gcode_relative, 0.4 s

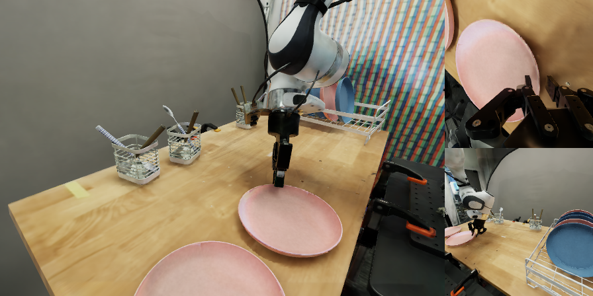R 410 202 32, -26 43 -86, 46 -73 -51, 25. Camera 230 630 319, 59 -69 -42, -75 -66 3

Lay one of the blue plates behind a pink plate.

G91 G1 X4.7 Y-92.7 Z45.6 A-6.1 B-9.6 C7.4 S35.5
